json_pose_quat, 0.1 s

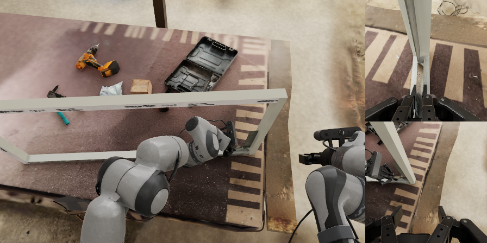R 345 -460 387, 45 1 -89, 1 -100 0, 67. L 533 -272 52, -2 -60 -80, -100 4 0, 12. Camera 64 -13 1193, 49 -2 -87, -7 -100 -2
{"right": {"position": [0.345, -0.460, 0.387], "rotation": [0.002, -0.973, -0.002, -0.230], "gripper": 0.067}, "left": {"position": [0.533, -0.272, 0.052], "rotation": [0.225, 0.658, -0.685, 0.219], "gripper": 0.012}}

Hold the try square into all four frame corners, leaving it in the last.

{"right": {"position": [0.344, -0.460, 0.387]}, "left": {"position": [0.532, -0.264, 0.059], "rotation": [0.234, 0.655, -0.681, 0.227], "gripper": 0.000}}
